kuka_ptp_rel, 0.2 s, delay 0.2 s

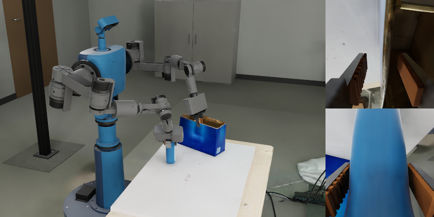R joints -13 70 -68 -63 -60 -66, 405 -85 108, -13 63 -77, -98 -20 0, 48. L joints -2 96 -40 96 -75 -25, 513 88 162, 29 -11 -95, 37 93 0, 29. Camera 943 -1677 908, -32 88 -34, 94 34 0

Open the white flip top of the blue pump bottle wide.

R: GRIP(37.0)
L: PTP_REL {A1 -2.17, A2 -5.95, A3 -11.13, A4 -3.10, A5 2.46, A6 3.30}
L: GRIP(45.3)
